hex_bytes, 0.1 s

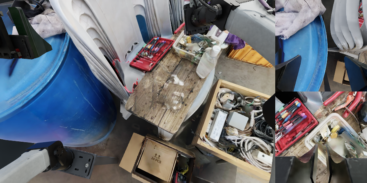R 161 418 475, -16 66 73, 98 1 21, 15. L -313 254 282, 16 57 80, 98 0 -19, 87. Camera 558, -9 89 44, 99 10 0

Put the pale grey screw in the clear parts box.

80F8017F2800800800D1C800800800800800800000
